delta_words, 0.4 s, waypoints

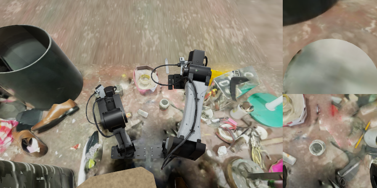R 184 614 400, -1 90 43, 100 1 0, 98. L -290 872 478, -66 51 56, 65 1 76, 63. Camera 923, -1 87 49, 100 2 0

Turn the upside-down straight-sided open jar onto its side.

R left 11 down 9 away 12 tipnear 1 ccw 2 L right 1 up 30 near 6 tipnear 1 ccw 1 tipright 2 close 15
